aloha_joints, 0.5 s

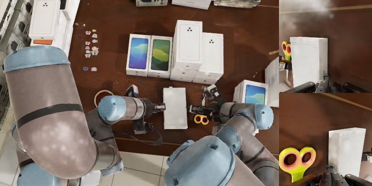R joints 47 -99 157 -130 -55 -49, 320 -190 26, 21 59 -78, -8 81 59, 0. L joints 26 -66 150 -211 -91 -72, 312 -75 22, 25 -55 -80, -6 81 -58, 0. Camera 63 -15 1015, 29 3 -96, 10 -99 0
[0.446, -1.152, 2.619, -3.685, -1.589, -1.257, 0.00, 0.812, -1.725, 2.735, -2.266, -0.966, -0.858, 0.00]

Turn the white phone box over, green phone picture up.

[0.477, -1.140, 2.603, -3.698, -1.624, -1.160, 0.00, 0.797, -1.759, 2.771, -2.299, -0.950, -0.801, 0.00]
